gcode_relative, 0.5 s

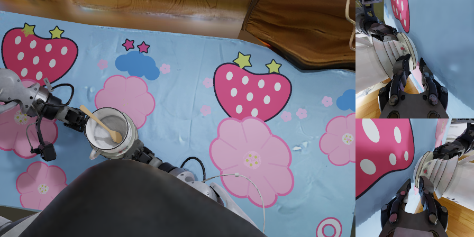R 217 166 20, 6 86 -51, 4 51 86, 20. L 212 273 21, 16 -85 -51, -9 50 -86, 21. Camera 185 10 1053, 15 10 -98, 55 -84 0

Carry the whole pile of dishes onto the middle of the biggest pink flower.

T1 G91 G1 X0.1 Y0.8 Z2.5 A0.3 B0.0 C-0.1 S0.0
T2 G91 G1 X0.0 Y0.0 Z1.7 A-0.2 B0.0 C-0.3 S0.0
